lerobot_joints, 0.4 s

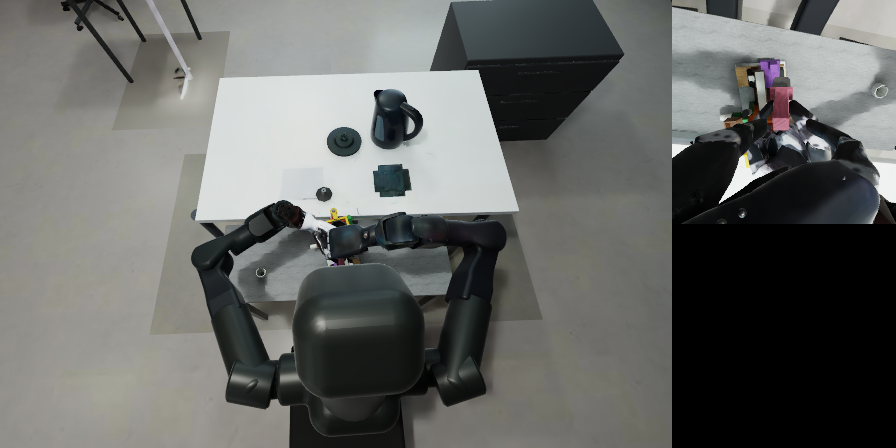R joints -79 -40 51 -30 0 -4 47, 302 17 258, 8 11 -99, -19 98 9, 32, tips -1 99 167, -3 152 182, -10 98 117, -31 99 119, -48 100 120. L joints -71 38 -69 7 -55 5 -52, 304 17 217, -96 -19 -21, 24 -95 -21, 13, tips -7 115 157, -7 156 166, 8 110 110, 33 113 109, 41 114 111. Camera 40 24 1092, 40 1 -92, -2 -100 -2
{"right_j1.pos": -78.8, "right_j2.pos": -40.5, "right_j3.pos": 51.3, "right_j4.pos": -30.1, "right_j5.pos": -0.2, "right_j6.pos": -4.5, "right_j7.pos": 46.7, "right_grip.pos": 36, "right_thumb_x.pos": -0.6, "right_thumb_y.pos": 98.6, "right_thumb_z.pos": 166.8, "right_index_x.pos": -3.3, "right_index_y.pos": 151.9, "right_index_z.pos": 181.7, "right_middle_x.pos": -9.6, "right_middle_y.pos": 97.7, "right_middle_z.pos": 117.0, "right_ring_x.pos": -30.6, "right_ring_y.pos": 98.9, "right_ring_z.pos": 118.9, "right_little_x.pos": -47.8, "right_little_y.pos": 100.4, "right_little_z.pos": 120.4, "left_j1.pos": -71.4, "left_j2.pos": 37.8, "left_j3.pos": -68.8, "left_j4.pos": 7.2, "left_j5.pos": -55.1, "left_j6.pos": 5.4, "left_j7.pos": -52.3, "left_grip.pos": 14, "left_thumb_x.pos": -6.5, "left_thumb_y.pos": 114.8, "left_thumb_z.pos": 156.7, "left_index_x.pos": -6.6, "left_index_y.pos": 155.8, "left_index_z.pos": 165.6, "left_middle_x.pos": 7.8, "left_middle_y.pos": 109.5, "left_middle_z.pos": 109.6, "left_ring_x.pos": 32.7, "left_ring_y.pos": 112.7, "left_ring_z.pos": 109.3, "left_little_x.pos": 41.3, "left_little_y.pos": 114.3, "left_little_z.pos": 110.9}

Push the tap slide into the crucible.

{"right_j1.pos": -77.0, "right_j2.pos": -39.9, "right_j3.pos": 52.2, "right_j4.pos": -30.1, "right_j5.pos": -1.9, "right_j6.pos": -5.3, "right_j7.pos": 46.0, "right_grip.pos": 43, "right_thumb_x.pos": -0.5, "right_thumb_y.pos": 99.4, "right_thumb_z.pos": 166.5, "right_index_x.pos": -3.2, "right_index_y.pos": 151.7, "right_index_z.pos": 181.7, "right_middle_x.pos": -9.6, "right_middle_y.pos": 97.7, "right_middle_z.pos": 117.0, "right_ring_x.pos": -30.6, "right_ring_y.pos": 98.9, "right_ring_z.pos": 118.9, "right_little_x.pos": -47.8, "right_little_y.pos": 100.4, "right_little_z.pos": 120.4, "left_j1.pos": -71.4, "left_j2.pos": 37.8, "left_j3.pos": -68.8, "left_j4.pos": 7.2, "left_j5.pos": -55.1, "left_j6.pos": 5.4, "left_j7.pos": -52.3, "left_grip.pos": 0, "left_thumb_x.pos": -6.5, "left_thumb_y.pos": 114.4, "left_thumb_z.pos": 156.8, "left_index_x.pos": -6.6, "left_index_y.pos": 156.0, "left_index_z.pos": 165.6, "left_middle_x.pos": 7.8, "left_middle_y.pos": 109.5, "left_middle_z.pos": 109.6, "left_ring_x.pos": 32.7, "left_ring_y.pos": 112.7, "left_ring_z.pos": 109.3, "left_little_x.pos": 41.3, "left_little_y.pos": 114.3, "left_little_z.pos": 110.9}
